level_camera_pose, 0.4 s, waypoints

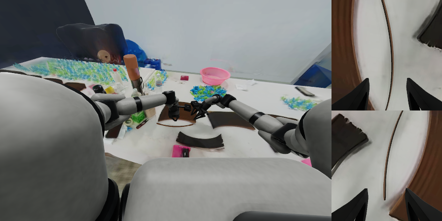R 195 530 455, -57 81 -16, -28 0 96, 42. L 65 529 443, 19 98 1, -8 3 -100, 42. Base. Camera 632, -1 72 70, 100 1 0
R549633364443581484472500596042 L516632361519598501492503400042 B500500500

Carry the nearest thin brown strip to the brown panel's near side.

R550633364444581484473501596044 L516633360519598501492503400044
